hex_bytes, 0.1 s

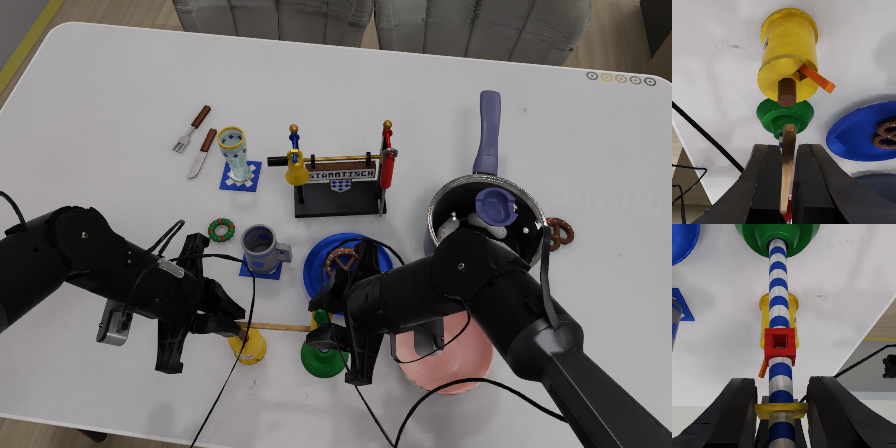R -18 557 187, -64 76 5, -8 -1 -100, 22. L -127 576 195, 51 86 -2, 7 -2 100, 5. Camera 698, 0 87 50, 100 0 0

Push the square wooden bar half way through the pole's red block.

800800800800800800FFF7D180781D80E7EB80FFFF
